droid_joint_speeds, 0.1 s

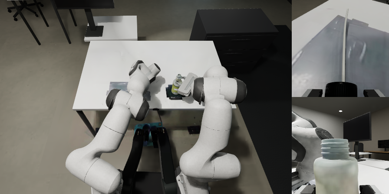R joints -5 39 -13 -115 112 91 -108, 636 -246 150, 58 82 1, 82 -58 0, 43. L joints -31 65 13 -65 23 103 -100, 660 100 24, -14 67 -73, 94 33 13, 42. Camera -161 41 1122, 56 -3 -83, -5 -100 1

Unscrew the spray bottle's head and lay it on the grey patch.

[0.00, 0.00, 0.00, 0.00, 0.00, 0.00, 0.00, 1.00, -0.04, -0.01, -0.02, 0.18, -0.02, -0.20, 0.03, 0.46]
